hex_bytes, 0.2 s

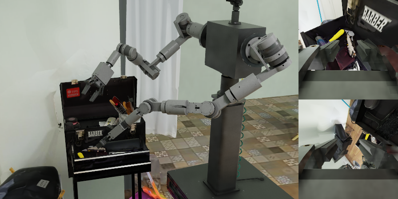R -330 619 1747, -47 63 -62, 53 76 37, 53. L -253 842 1630, -67 69 28, 38 0 93, 44. Camera 850, 0 34 94, 100 0 0

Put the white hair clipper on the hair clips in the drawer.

80080080080080080046E82C80176A80080080066B
